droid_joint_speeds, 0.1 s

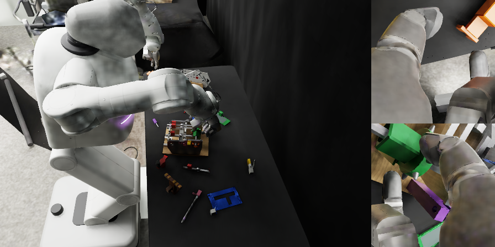R joints 117 -3 -59 80 -19 8 -25, 418 1 114, -48 10 -87, -85 17 49, 31, tips -47 -75 198, -44 -114 198, -24 -78 97, -5 -82 91, 16 -87 80. L joints 118 -58 -93 83 13 -17 -31, 229 589 77, -11 -27 -96, -40 89 -21, 39, tips -48 71 198, -47 120 198, -25 77 99, -5 79 94, 14 83 85. Camera 259 -829 1058, 8 68 -73, 99 -12 0

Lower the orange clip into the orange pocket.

[0.00, 0.00, 0.00, 0.00, 0.00, 0.00, 0.00, 0.64, 0.000, 0.000, 0.000, 0.000, 0.000, 0.000, 0.000, 0.000, 0.000, 0.000, 0.000, 0.000, 0.000, 0.000, 0.000, -0.37, 0.68, -0.07, 0.04, 0.87, -0.55, -0.08, 0.59, 0.000, 0.000, 0.000, 0.000, 0.000, 0.000, 0.000, 0.000, 0.000, 0.000, 0.000, 0.000, 0.000, 0.000, 0.000]
